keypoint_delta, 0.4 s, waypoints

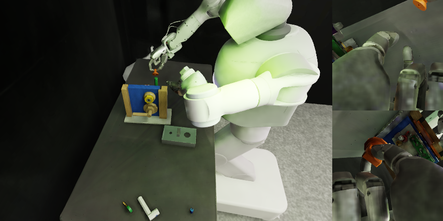R -68 695 1024, -11 83 -55, 99 5 -12, 9, tips -46 -82 194, -45 -99 194, -29 -73 101, -9 -76 96, 11 -84 87. L 16 673 865, -70 10 71, 49 78 37, 18, tips -43 82 193, -43 109 193, -23 80 98, -2 81 92, 15 86 84. Camera 826, 0 72 70, 100 0 0

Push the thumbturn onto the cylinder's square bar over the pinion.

R502515403500418425481414425t500500500i500500500 L500500500502504502498497498t500501500i500500500m500500500
